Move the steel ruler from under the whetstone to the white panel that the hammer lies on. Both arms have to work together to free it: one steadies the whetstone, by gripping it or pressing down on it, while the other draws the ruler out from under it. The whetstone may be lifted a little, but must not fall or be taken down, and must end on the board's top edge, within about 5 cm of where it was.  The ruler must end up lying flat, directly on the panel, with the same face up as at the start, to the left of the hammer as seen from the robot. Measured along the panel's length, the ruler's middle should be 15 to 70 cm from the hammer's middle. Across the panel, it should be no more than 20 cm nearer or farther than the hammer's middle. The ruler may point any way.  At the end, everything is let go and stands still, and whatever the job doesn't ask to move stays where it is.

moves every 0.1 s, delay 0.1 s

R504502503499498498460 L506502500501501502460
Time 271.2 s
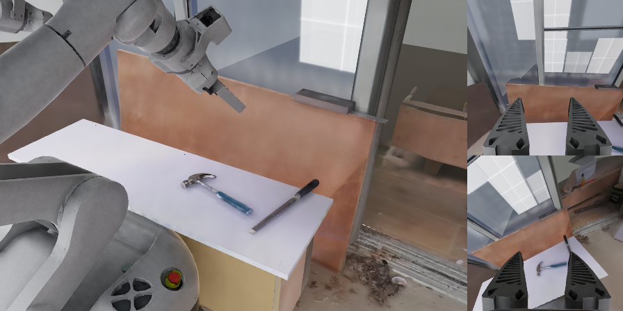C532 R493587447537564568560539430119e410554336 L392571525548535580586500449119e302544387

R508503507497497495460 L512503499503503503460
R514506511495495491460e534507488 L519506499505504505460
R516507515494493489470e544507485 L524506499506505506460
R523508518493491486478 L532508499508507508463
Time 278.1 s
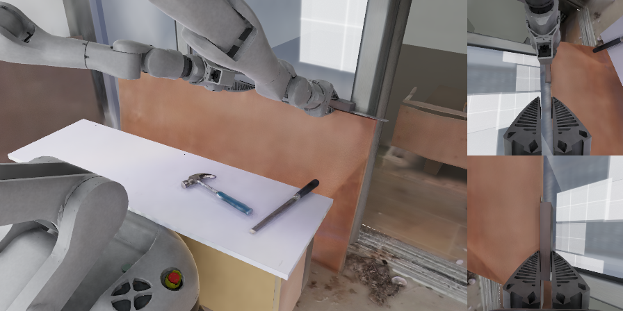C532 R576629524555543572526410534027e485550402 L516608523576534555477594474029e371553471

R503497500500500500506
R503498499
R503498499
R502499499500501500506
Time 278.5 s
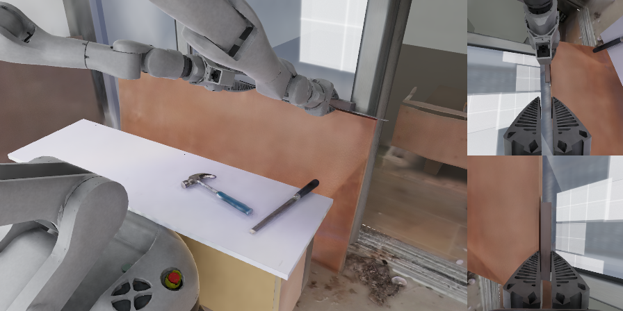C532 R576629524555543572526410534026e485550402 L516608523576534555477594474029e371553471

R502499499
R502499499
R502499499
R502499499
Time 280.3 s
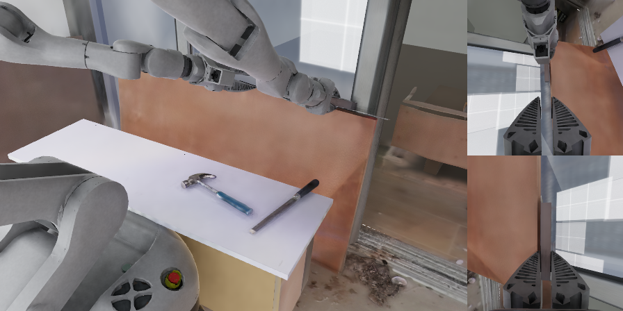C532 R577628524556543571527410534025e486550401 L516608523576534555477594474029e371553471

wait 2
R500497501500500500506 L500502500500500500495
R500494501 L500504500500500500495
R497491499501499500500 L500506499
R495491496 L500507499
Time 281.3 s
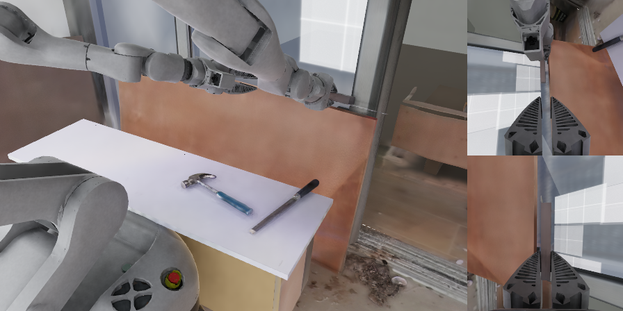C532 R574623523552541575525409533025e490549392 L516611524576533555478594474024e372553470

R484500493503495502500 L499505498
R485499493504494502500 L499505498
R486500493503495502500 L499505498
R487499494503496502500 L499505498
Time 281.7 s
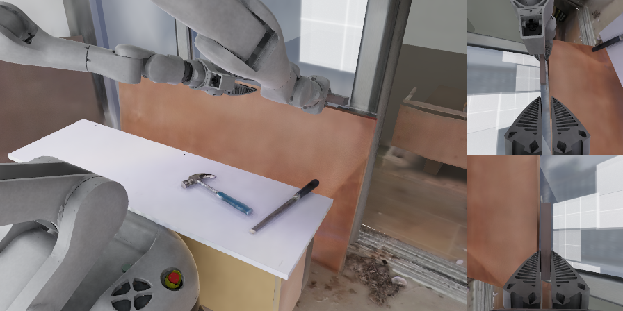C532 R568623520546539580524408531025e492549385 L516612524576533555478594475024e372553470

R487498495503496501500 L499505498
R487499495503496501500 L499504498
R488499495502496502500 L499504498
R489499496502496502500 L499504498
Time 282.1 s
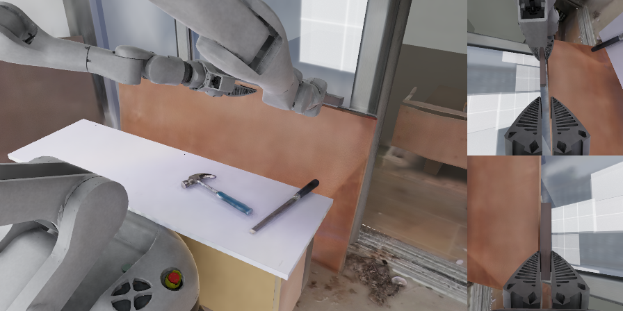C532 R564622518541537583524407529025e493548381 L516612524576533555478594475024e373553470

R493499498502497501500 L499504498
R493500498502498501500 L500503499
R493500497502498501500 L500502499
R492500497502497501500 L500502499
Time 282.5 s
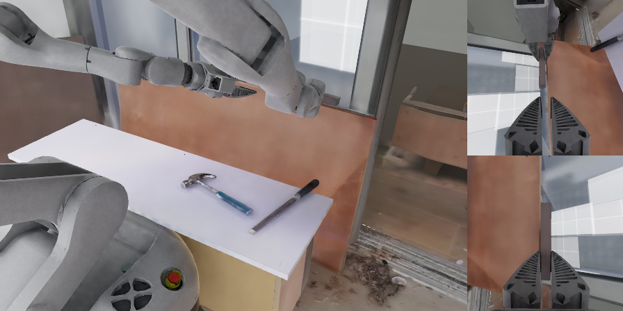C532 R562622517538535585524407528025e494548378 L516613523576534555477594474024e373553469

R492498498502497501500
R494499497
R494500497501498501500 L500502500
R493499499
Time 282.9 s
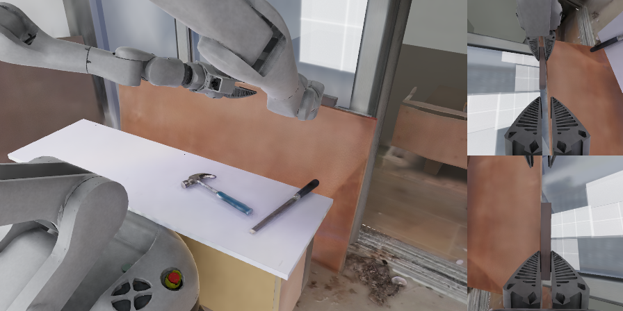C532 R559621516535534587523407527025e494548376 L516614523576534555477594474024e373553469

R495499499
R495499499502499501500
R498499499
R497500498
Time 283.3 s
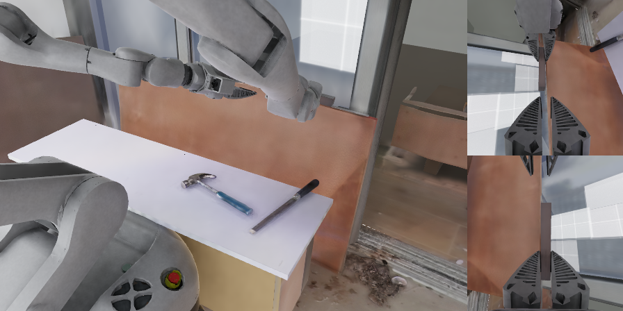C532 R558621515534533588523406526025e494548375 L516614523576534555477594474024e373553469

R496499499501499501500 L500501500
R495499499
R496499499501498501500 L500501500
R495499499 L500501500
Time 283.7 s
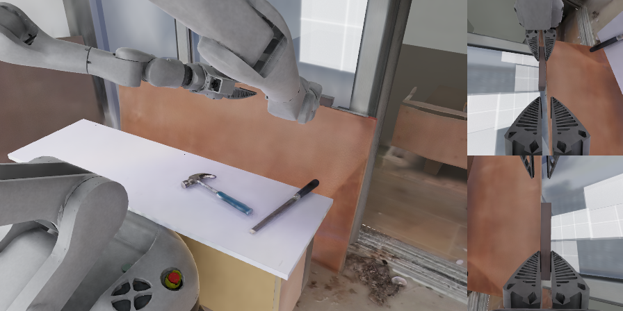C532 R557621515533533589523406526025e494548375 L516614523576534555477594474024e373553469

R495499499502498501500
R495499499 L500501500
R494501498 L500502500
R494501499
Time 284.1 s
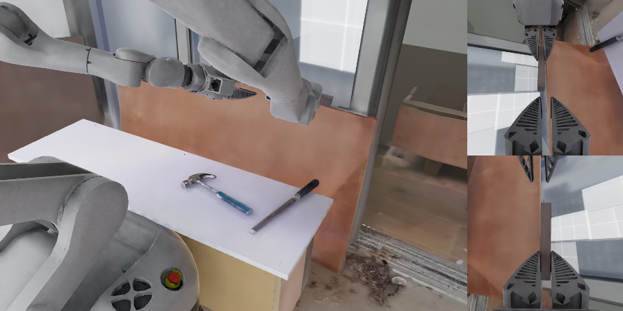C532 R556620514531532590523406525025e494547374 L516614523576534555477594474024e373553469

R497500500
hold
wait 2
L505502504500501499495
L511505507500501499495
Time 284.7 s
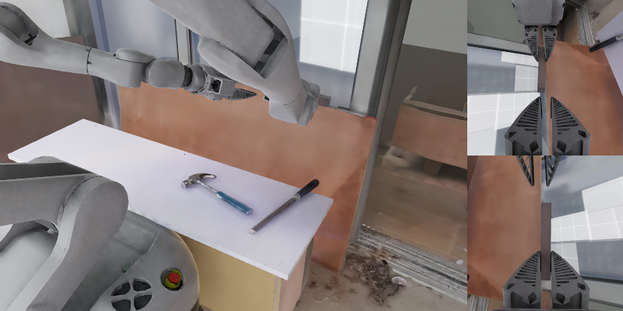C532 R555621514530532590524406525025e494547374 L516615523576534555478594474023e374553469

L509501507
L510498506
L509500507
L509500507
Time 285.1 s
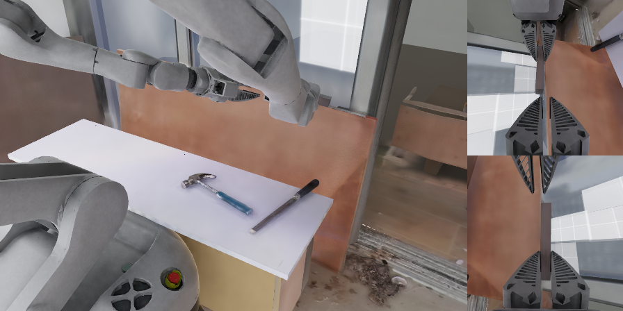C532 R555620514530532590524406525025e494547374 L519617525577533555478594474019e378550469

L509499506
L508499505
L507498504
L505498504
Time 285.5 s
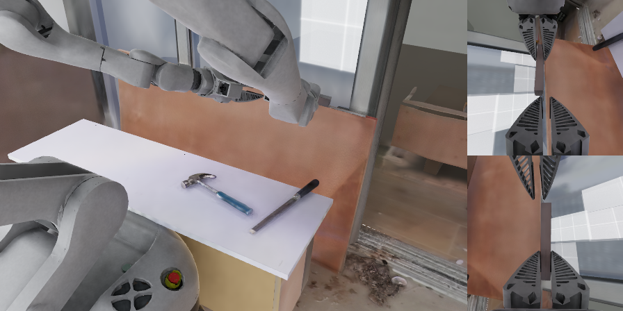C532 R555620514530532590524406525025e494547374 L521619527577533554478594474019e383547469

L505498504
L506499504
L505498504
L504497502
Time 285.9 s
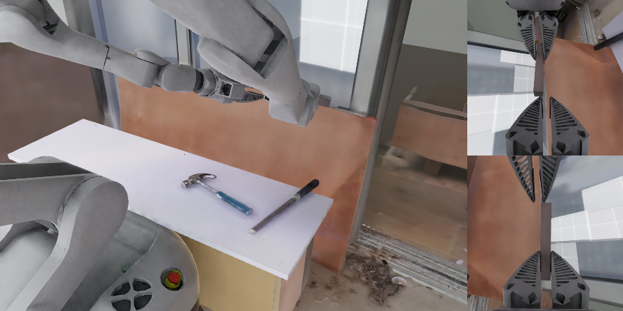C532 R555621514530532590524406525025e494547374 L523619528577533554478594474019e387545468

L502497502
L501497502
L501497502
L501497502
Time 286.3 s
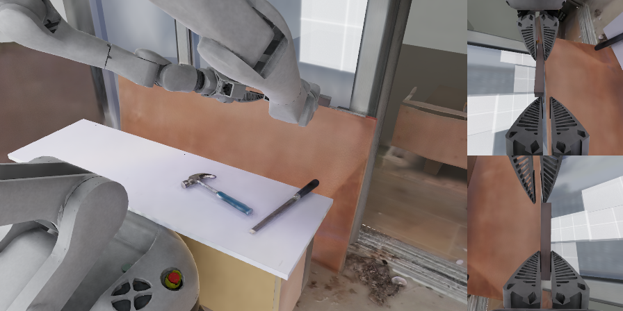C532 R555621514530532590524406525025e494547374 L524619528577533554478594474019e388544468

L500498501
hold
hold
hold
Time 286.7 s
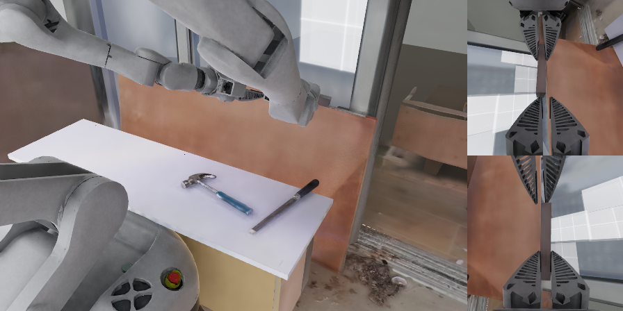C532 R555621514530532590524406525025e494547374 L524618528577533554478594474019e387544469

hold
hold
L500501500499500500481
L500501500499500500481
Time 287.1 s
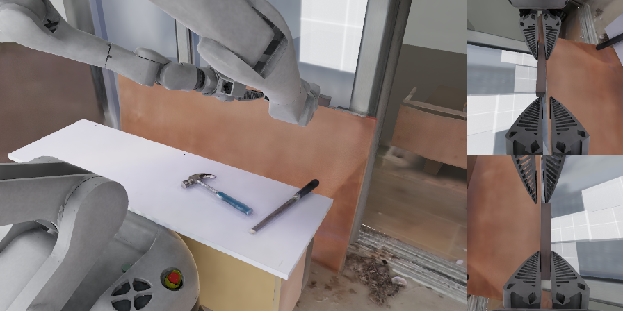C532 R555621514530532590524406525025e494547374 L524618529577533555478594474011e387544469

hold
hold
hold
hold
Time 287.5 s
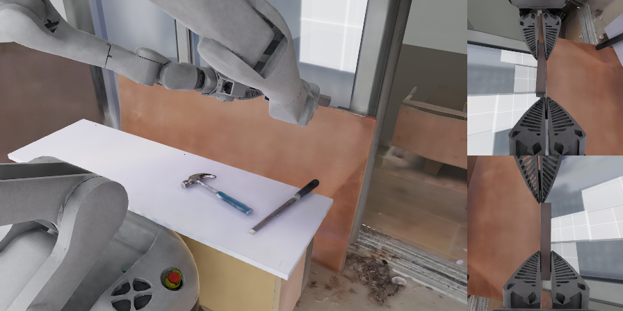C532 R555621514530532590524406525025e494547374 L524618529577533554478594474002e387544469

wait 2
L496499501
L492499503
L485499508
R502500499 L480499512
R504500498 L472499519
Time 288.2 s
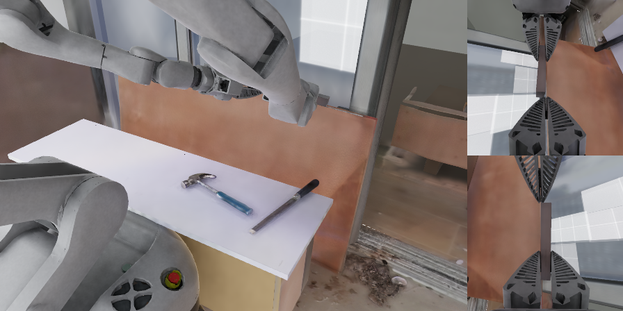C532 R553620515529531590524406525025e494548374 L522617528578533553478594472002e381547471

R507501496 L465500525
R511502494 L460501529502497501498
R505501497 L465500519
L466499516
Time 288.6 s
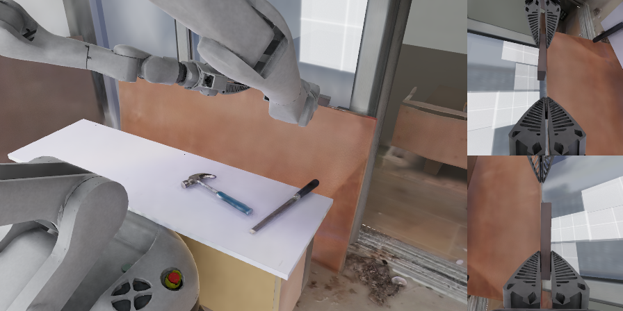C532 R555620514530532590524406525025e494547373 L510617536577533554479594473002e368552475

L466498515
L466498513
L466499513
L466499513
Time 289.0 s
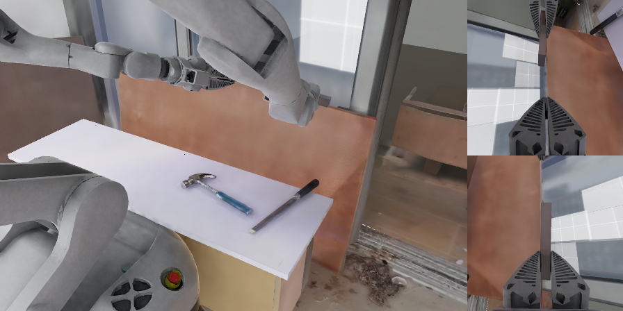C532 R555621514530532590524406525025e494547373 L497615542577533555479594473002e355554478

L467499512
L479500506
L482502504
L481500505
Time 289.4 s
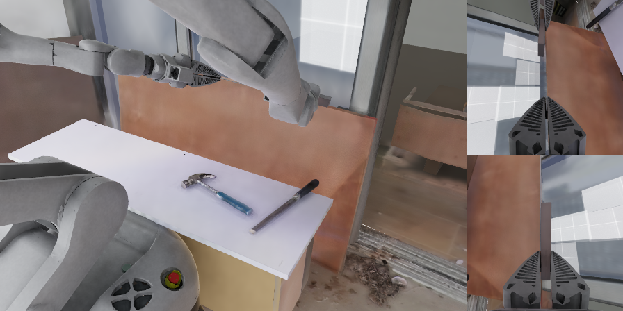C532 R555621514530532590524406525025e494547373 L486614546577533555479594474002e344554479

L480501507
L487501503
L489501501
L490501501
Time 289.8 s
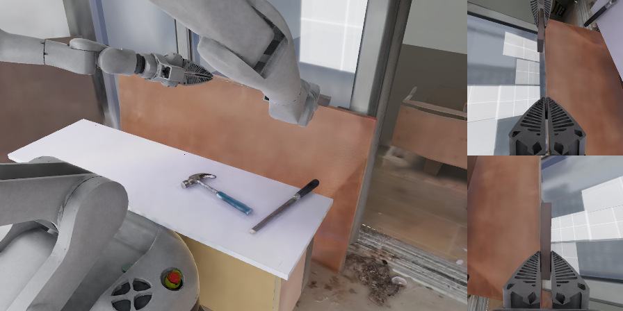C532 R555620514530532590524406525025e494547373 L480614548577533555478594474002e339553479

L490502501
L492501501
L494500501
L494500501
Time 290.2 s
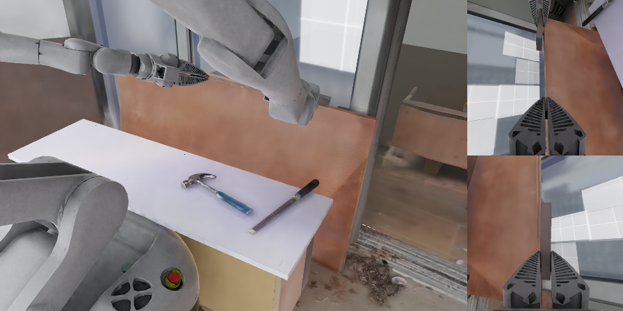C532 R555620514530532590524406525025e494547373 L477615549577533555478594473002e336553479

L494500501
L494501501
L496500500
hold
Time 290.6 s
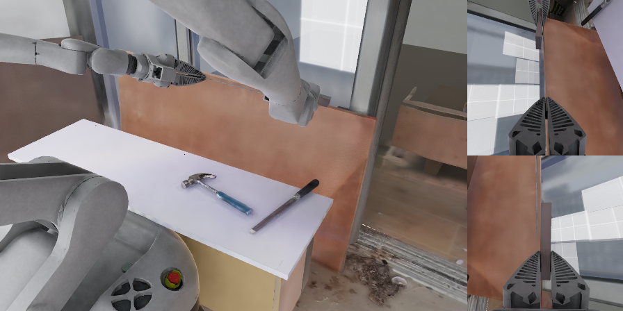C532 R555620514530532590524406525025e494547373 L474615549577533555478594473002e334553479

hold
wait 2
R502500501 L491504499499499500499
R504501502499502499500 L483508497498499500499
R505501503499503499500 L470515494496498500499
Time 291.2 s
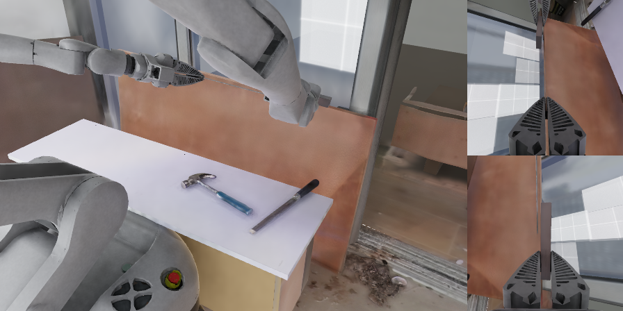C532 R556621514531532589524406525025e494548374 L472616549577533555479594473002e331553478

R504500505499503499500 L461519493495497500499
R505501505499504499500 L453524490495496501499
R506500506499504499500 L449526488494496501499
R507500507498505498500 L446528488493496501499
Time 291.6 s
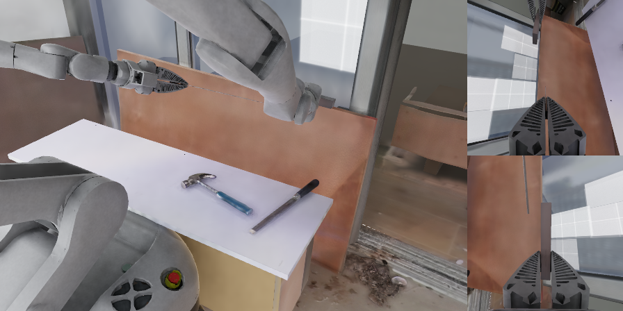C532 R558622514536533587524406526025e493548375 L457622547574537556481592465002e321552474

R508500508498505498500 L446528488493496501499
R508499508498505498500 L447528487494496501499
R508500508498505498500 L447527487494496501499
R509499508498506497500 L447528487493496501499
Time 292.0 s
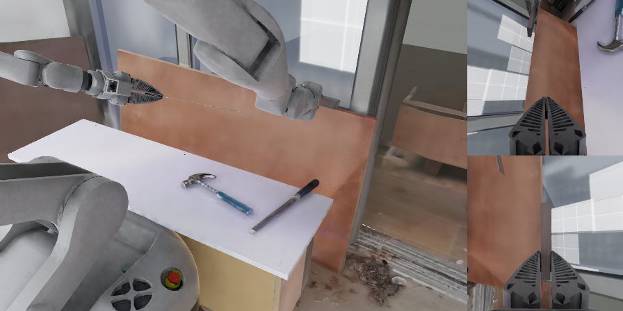C532 R562623516544536583524407528025e492550378 L436631544571542557483588456002e309549469

R508499509498505497500 L447527487493496501499
R509500507498505497500 L447527486493497501499
R509501507498505497500 L447527486494497501499
R508502507498505498500 L445528487494496501499
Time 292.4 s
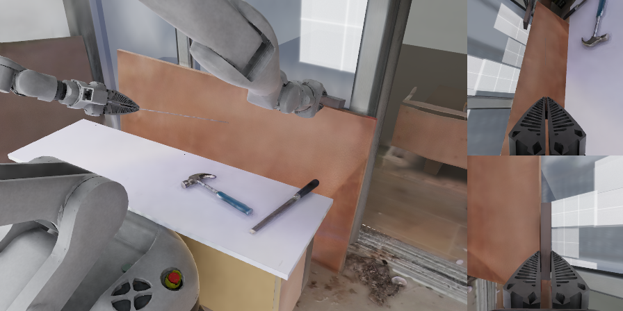C532 R566624518551537578524407528025e490551383 L416640540568547557486584448002e299545464

R507501507498505498500 L446528487493496501499
R507500507498504497500 L446527487493496501499
R506500507498504497500 L446526488493496501499
R505500506498503498500 L446527488493496501499
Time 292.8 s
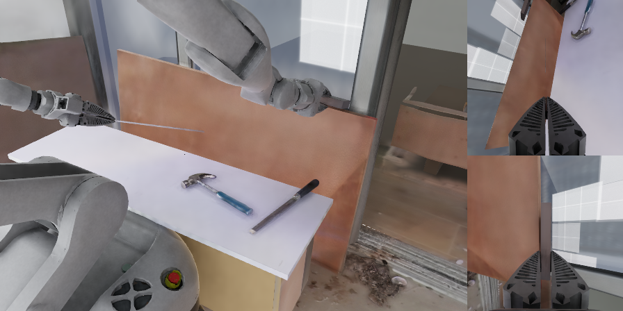C532 R569625519558538572524407529025e487552389 L395650537564552557490579440002e292540461

R504500506498503498500 L446527488494496501499
R505501506499503498500 L449531489494496501499
R505501506499502498500 L452534490494497501499
R504501507 L467535493496498501499
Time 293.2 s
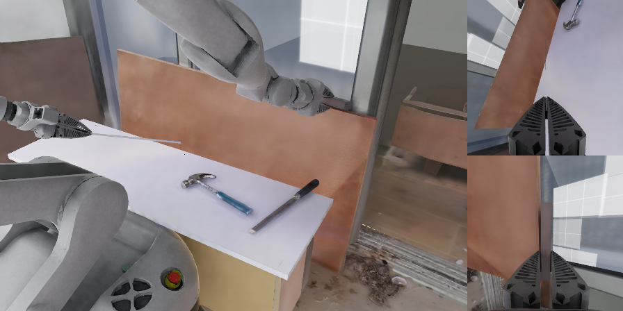C532 R572626521562539568525408530025e485553394 L375661533560557556493573432002e290539459

R503501507499500498500 L480535496498498500499
R501502508 L495529500
R499501509 L501524502
R499501508 L505517503
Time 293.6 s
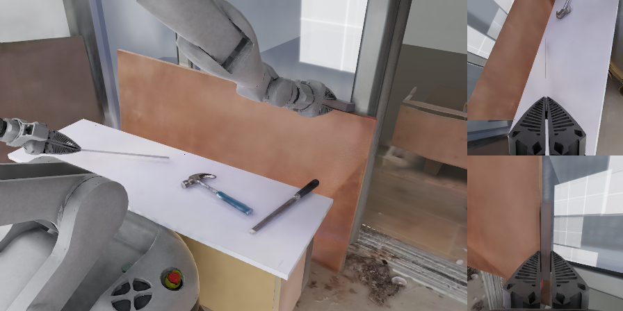C532 R574628521563539567525408530025e483553399 L366674531559559555494571430002e295545459

R499500507 L505514503
R499500507 L504511501
R498501506 L503509501
R497501505 L503505500
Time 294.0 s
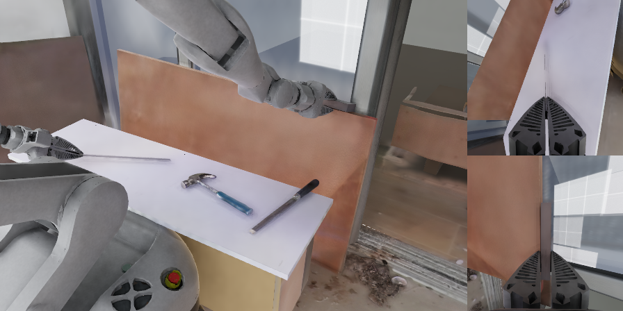C532 R575629522563539567524408530025e481553401 L367680532559559556495571430002e302550460

R497500505 L503502499
R497500504 L502501498
R496500504 L502502498
R496499503 L501502498
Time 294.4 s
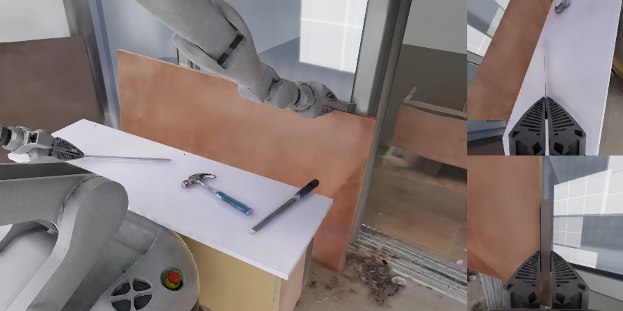C532 R575629523564538567524408530025e481553403 L367680532559558556495571430002e303551460

R496499503 L501502498
R498500502 L501501499
hold
hold
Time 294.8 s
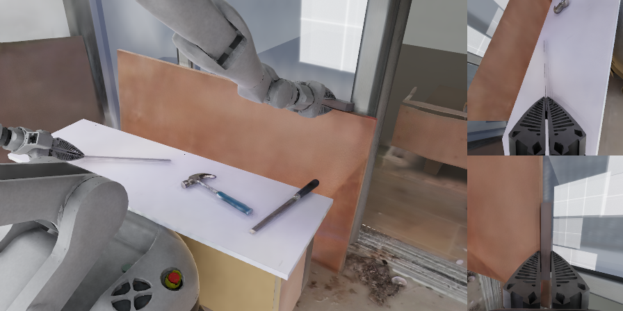C532 R574629524563538568523408530025e481553403 L367680532559559555494572430002e303551461

hold
hold
R499501499500501500509 L500499500499500501514
R499502499 L500498500499500500509
R499502498 L496497500500499500512
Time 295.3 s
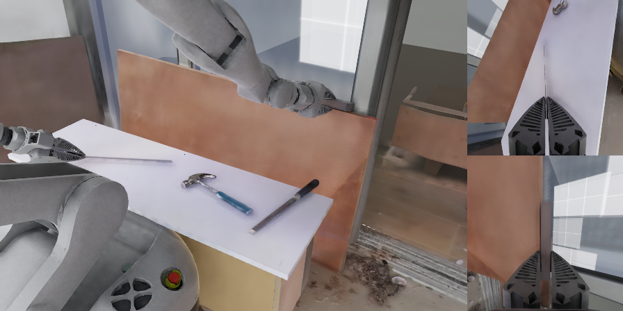C532 R574629524563538568523408530025e481553403 L368680531559559554493571430007e303550460

R499503497 L496498499500499500506
R499505496 L494498498
R499506495 L492498498
R498507495 L488497494
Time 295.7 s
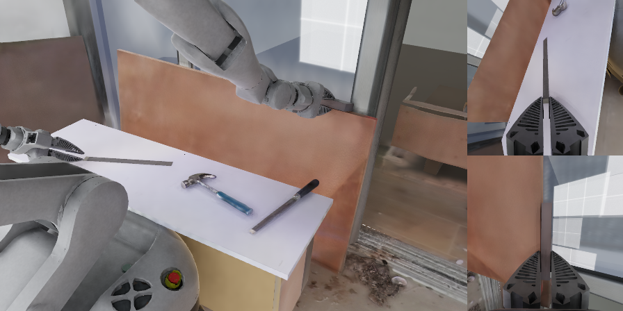C532 R573629524563537568523407530025e480553403 L367680530560559554493571430015e301549460

R498508494 L485495491
R498508495 L483488488500499500509
R498507495 L482482487500500500509
R499507495499500501519 L483469487500500501521
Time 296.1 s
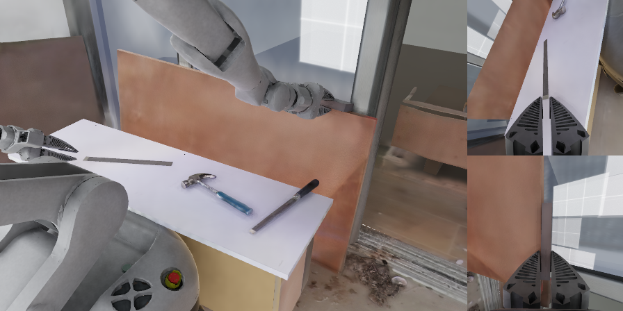C532 R573629523564537568522407529025e480554402 L363676526560558555494571430020e295545458

R498507495499500501519 L485459488499499501518
R496503493500500501520 L488455486498500501510
R493501489500500501511 L489456484
R491497482500501500506 L493475488
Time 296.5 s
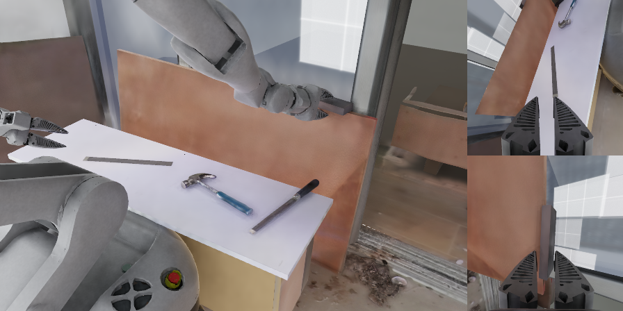C532 R571630522563537569523407530049e481554399 L359658525559558556495572431038e284531456

R488494477 L496496488
R481485471 L497502496
R476477467
R476476467
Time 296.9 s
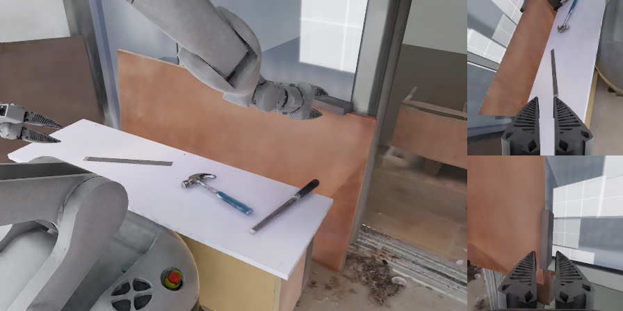C532 R564625515563537568523407529052e485554385 L357654522559559555494571430038e281525457

R478478468
R488488480
R498498490
R502501496
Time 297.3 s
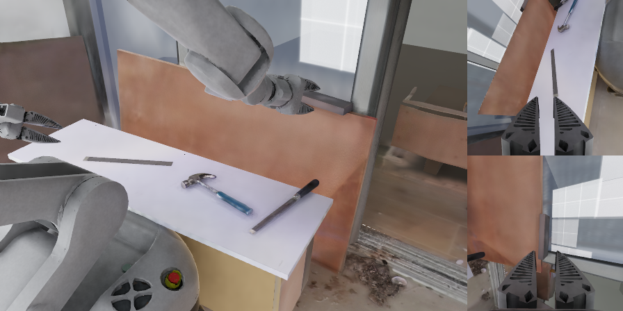C532 R556618506563537568523407530052e489552372 L357654522559559555494571430038e281524457

R502500498
R502499499
R502499499
R502500499
R501500499
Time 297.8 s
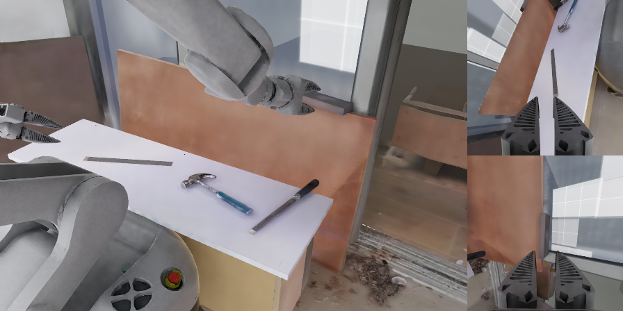C532 R557618506563537568523407530052e489552372 L357654522559559555494571430038e281524457

hold
hold
hold
hold
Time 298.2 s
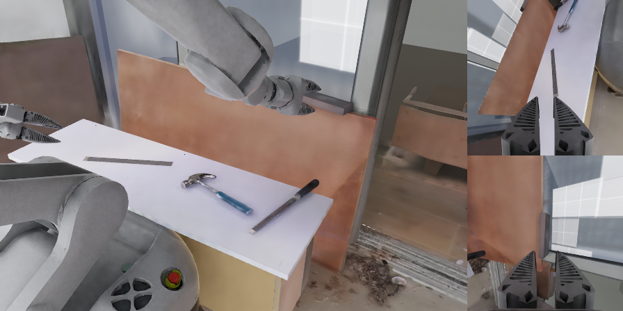C532 R557618505563537568523407530052e489552372 L357654522559559555494571430038e281524457

hold
hold
hold
hold
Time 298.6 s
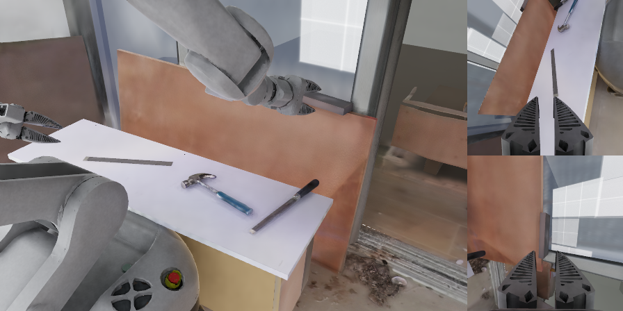C532 R557618505563537568523407530052e489552372 L357654522559559555494571430038e281524457

hold
hold
hold
hold
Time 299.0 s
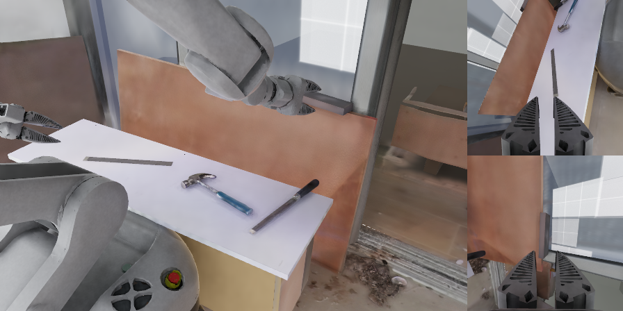C532 R557618505563537568523407530052e489552372 L357654522559559555494571430038e281524457

done
